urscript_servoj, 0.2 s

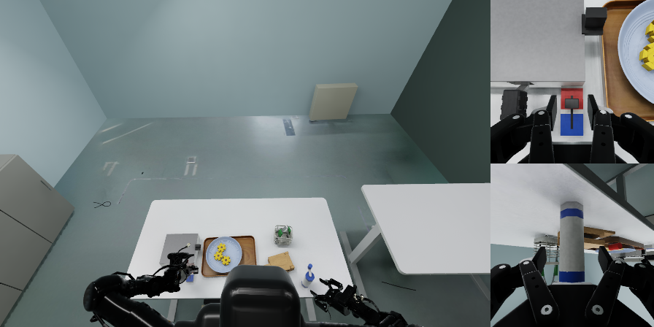R joints -13 -73 35 93 -125 -36 15, 236 -321 89, 62 56 -55, -67 74 0, 72. L joints -73 62 26 -118 57 4 39, 322 308 88, 46 1 -89, 2 -100 -1, 38. Camera -54 -2 1239, 69 1 -72, 0 -100 -2
servoj([-0.2239, -1.2791, 0.6130, 1.6230, -2.1744, -0.6334, 0.2575]) # right
rq_move(47) # right
servoj([-1.2694, 1.0776, 0.4480, -2.0646, 0.9977, 0.0690, 0.6889]) # left
rq_move(144) # left

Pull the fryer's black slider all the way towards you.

servoj([-0.2273, -1.2791, 0.6171, 1.6238, -2.1754, -0.6319, 0.2586]) # right
rq_move(44) # right
